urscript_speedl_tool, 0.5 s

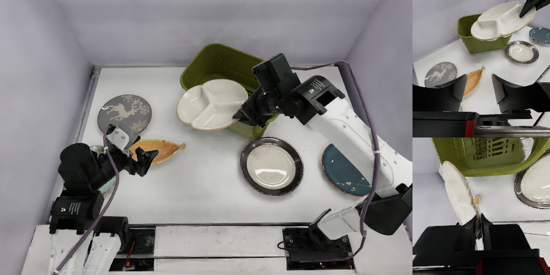R 93 579 401, -31 80 51, 68 57 -47, 7. L -168 609 323, 59 21 78, 79 5 -61, 66. Camera 854, 0 87 49, 100 0 0

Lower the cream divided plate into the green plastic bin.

speedl(in_tool([0.130, -0.024, 0.043, 0.03, 0.03, 0.07]), a=5) # right
rq_move(255) # right
speedl(in_tool([-0.089, -0.017, 0.021, -0.12, -0.34, 0.49]), a=5) # left
rq_move(137) # left
